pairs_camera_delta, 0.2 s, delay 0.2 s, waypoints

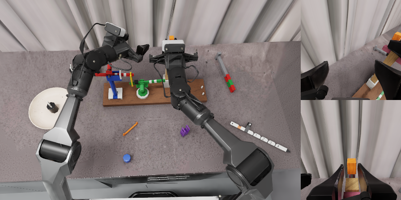R 72 -200 738, -7 -85 53, 100 -6 4, 25. L -52 -204 768, 58 -44 69, 79 52 -33, 89. Camera 852, 0 -45 -89

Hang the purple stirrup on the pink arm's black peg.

R: position x=+1 y=-2 z=-5 rotation rx=+1.1 ry=+0.1 rz=+0.1 grip=+1 | L: position x=+0 y=+0 z=-1 rotation rx=-0.1 ry=+0.3 rz=-0.1 grip=+1
